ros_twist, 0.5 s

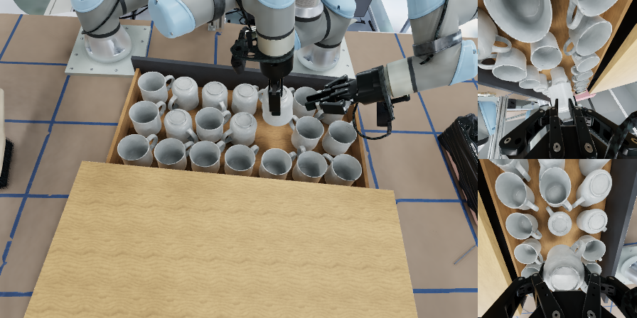R 367 161 191, 4 19 -98, -99 15 -1, 74. L 386 241 216, -13 -79 -60, 92 -32 23, 26. Camera 878 14 795, -49 7 -87, 2 100 7

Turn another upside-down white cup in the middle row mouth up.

right_twist: {linear: {x: -0.004, y: -0.020, z: 0.034}, angular: {x: 0.40, y: -0.04, z: -0.13}}
right_gripper: {position: 0.034}
left_twist: {linear: {x: 0.014, y: -0.024, z: 0.018}, angular: {x: -0.30, y: 0.15, z: 0.03}}
left_gripper: {position: 0.026}
